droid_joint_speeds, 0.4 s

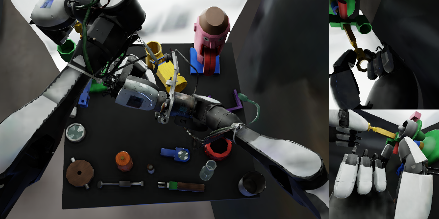R joints -32 -102 110 -41 66 -108, 567 83 144, 69 49 -54, 25 -85 -46, 19, tips 42 89 60, 44 45 65, 24 70 -1, 38 69 -17, 50 68 -32. L joints -6 -105 118 68 96 -33, 613 173 222, 48 -13 -87, 23 97 -1, 19, tips 23 -89 74, 22 -42 76, 20 -72 15, 37 -71 4, 53 -69 -8. Camera 150 -3 854, 37 -2 -93, -3 -100 0

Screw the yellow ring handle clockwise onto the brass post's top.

[0.00, 0.00, 0.00, 0.00, 0.00, 0.00, 0.73, 0.000, 0.000, 0.000, 0.000, 0.000, 0.000, 0.000, 0.000, 0.000, 0.000, 0.000, 0.000, 0.000, 0.000, 0.000, 0.04, -0.02, 0.03, -0.01, -0.02, -0.04, 1.00, 0.000, 0.000, 0.000, 0.000, 0.000, 0.000, 0.000, 0.000, 0.000, 0.000, 0.000, 0.000, 0.000, 0.000, 0.000]
